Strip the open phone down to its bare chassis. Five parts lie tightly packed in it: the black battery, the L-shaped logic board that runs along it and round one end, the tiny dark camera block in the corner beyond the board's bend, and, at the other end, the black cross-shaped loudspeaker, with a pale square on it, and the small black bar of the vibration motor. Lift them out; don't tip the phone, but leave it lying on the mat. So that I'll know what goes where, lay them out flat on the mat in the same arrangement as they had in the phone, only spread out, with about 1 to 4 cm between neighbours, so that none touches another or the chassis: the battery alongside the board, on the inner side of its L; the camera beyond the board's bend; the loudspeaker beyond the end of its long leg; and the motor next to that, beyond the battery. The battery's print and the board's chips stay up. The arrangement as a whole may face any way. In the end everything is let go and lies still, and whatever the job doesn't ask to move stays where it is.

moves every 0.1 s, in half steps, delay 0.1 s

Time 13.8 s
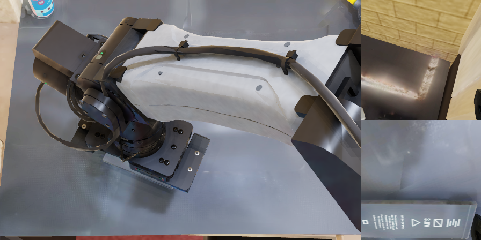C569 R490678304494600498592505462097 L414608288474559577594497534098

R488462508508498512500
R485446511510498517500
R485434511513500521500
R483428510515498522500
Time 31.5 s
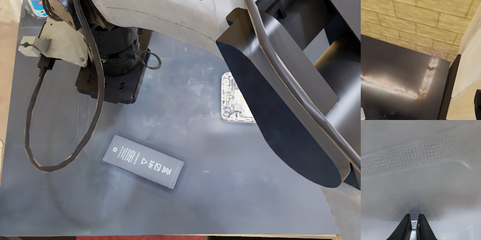C569 R482677326500600496524504597007 L414608288474559577594497534098

R483434510510534513500
R476440509506562511500
R470436509508582512500
R459434511510594513500
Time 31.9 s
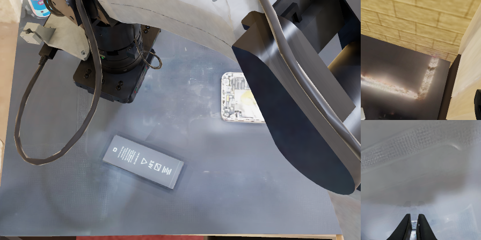C569 R482674326500600495542505591007 L414608288474559577594497534098

R456440507509600510500
R456444505507602509500
R457454508505604509500
R461466505504606506500
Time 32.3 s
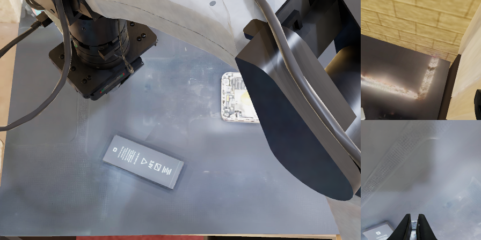C569 R479668325497600496578505562007 L414608288474559577594497534098

R462472503502606505500
R461472501502606505500
R459470500504606506500
R457474499504606506500
